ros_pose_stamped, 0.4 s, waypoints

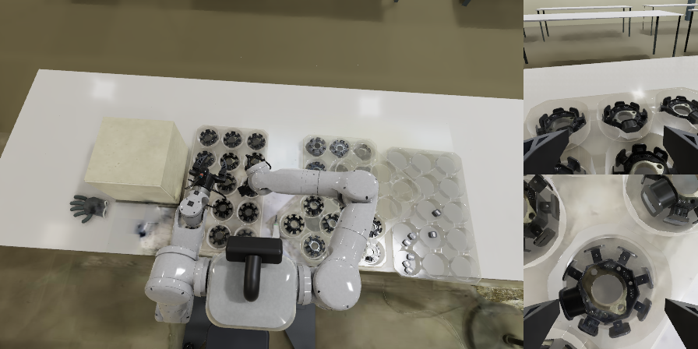R 369 27 66, 21 13 -97, 53 -85 0, 80. L 459 199 127, 95 -17 -28, -18 -98 -1, 80. Camera 1 -10 1201, 35 1 -94, 7 -100 2
right_pose: {position: {x: 0.3691, y: 0.0269, z: 0.0658}, orientation: {x: -0.953, y: -0.275, z: -0.118, w: 0.035}}
right_gripper: {position: 0.0800}
left_pose: {position: {x: 0.4587, y: 0.1985, z: 0.1270}, orientation: {x: 0.797, y: -0.074, z: 0.598, w: 0.049}}
left_gripper: {position: 0.0800}

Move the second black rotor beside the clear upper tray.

right_pose: {position: {x: 0.3708, y: 0.0372, z: 0.0622}, orientation: {x: -0.972, y: -0.217, z: -0.088, w: 0.026}}
right_gripper: {position: 0.0394}
